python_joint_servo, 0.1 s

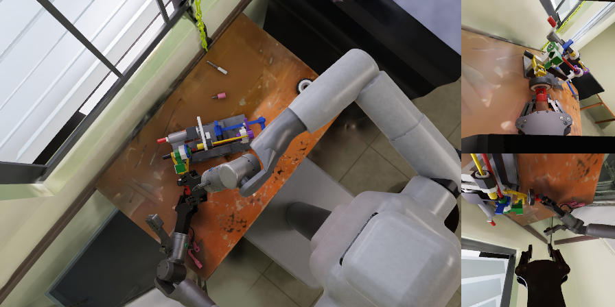R joints 96 9 -96 -88 -67 -45 24, 434 171 263, 30 49 -82, -88 48 -4, 42. L joints -7 41 25 -67 -59 22 -54, 436 186 39, 45 -86 -25, -52 -48 70, 28. Camera 368 78 1330, 3 -6 -100, -78 -62 1
right.servo_j([1.668, 0.158, -1.681, -1.535, -1.161, -0.790, 0.427])
right.gripper.move(0.042)
left.servo_j([-0.129, 0.712, 0.428, -1.172, -1.026, 0.377, -0.950])
left.gripper.move(0.028)

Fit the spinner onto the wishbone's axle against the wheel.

left.servo_j([-0.138, 0.707, 0.430, -1.173, -1.025, 0.384, -0.944])
left.gripper.move(0.000)
